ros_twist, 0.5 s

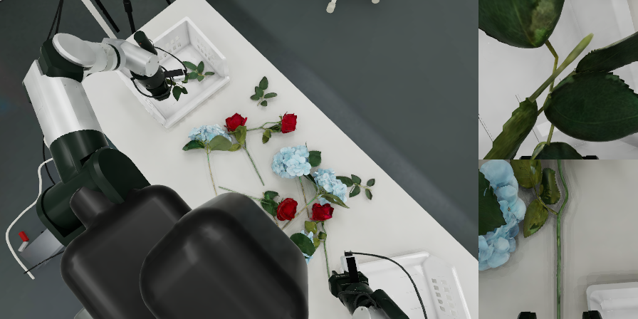R 245 -363 139, 19 24 -95, 80 -60 1, 27. L 252 538 114, 7 -3 -100, -42 -91 0, 24. Camera 153 20 1056, 13 13 -98, 72 -69 0

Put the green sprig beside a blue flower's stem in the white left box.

right_twist: {linear: {x: 0.000, y: 0.000, z: 0.000}, angular: {x: 0.00, y: 0.00, z: 0.00}}
right_gripper: {position: 0.026}
left_twist: {linear: {x: -0.004, y: 0.014, z: -0.047}, angular: {x: -0.01, y: 0.00, z: 0.19}}
left_gripper: {position: 0.000}
